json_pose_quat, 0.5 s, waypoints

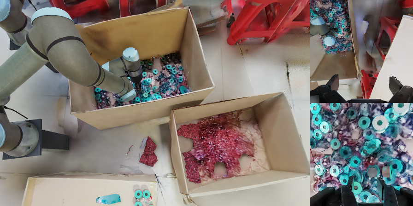R 523 7 97, 4 -26 -96, -10 96 -27, 44. L 377 318 825, 49 -2 -87, 3 100 0, 88. Camera 571 -405 1304, 3 25 -97, 99 -12 0
{"right": {"position": [0.523, 0.007, 0.097], "rotation": [0.015, -0.052, 0.989, -0.135], "gripper": 0.044}, "left": {"position": [0.377, 0.318, 0.825], "rotation": [0.251, 0.013, 0.968, -0.005], "gripper": 0.088}}

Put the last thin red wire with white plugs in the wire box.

{"right": {"position": [0.521, -0.009, 0.286], "rotation": [0.010, -0.078, 0.988, -0.135], "gripper": 0.020}}
